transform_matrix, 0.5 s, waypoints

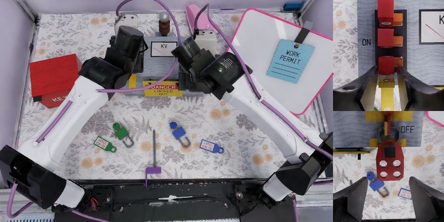R 331 -73 220, 54 -2 -84, -3 -100 0, 61. L 410 120 225, 74 -4 -67, -5 -100 1, 26. Camera 22 27 893, 31 -1 -95, -3 -100 0
right matrix: 0.838 -0.035 0.544 0.331 -0.028 -0.999 -0.021 -0.073 0.545 0.003 -0.839 0.220; gripper: 0.061
left matrix: 0.668 -0.050 0.743 0.410 -0.027 -0.999 -0.043 0.120 0.744 0.008 -0.668 0.225; gripper: 0.026

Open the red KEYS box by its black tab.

right matrix: 0.839 -0.035 0.543 0.331 -0.027 -0.999 -0.022 -0.073 0.544 0.004 -0.839 0.220
left matrix: 0.591 -0.109 0.799 0.395 -0.115 -0.992 -0.050 0.148 0.798 -0.062 -0.599 0.283; gripper: 0.045
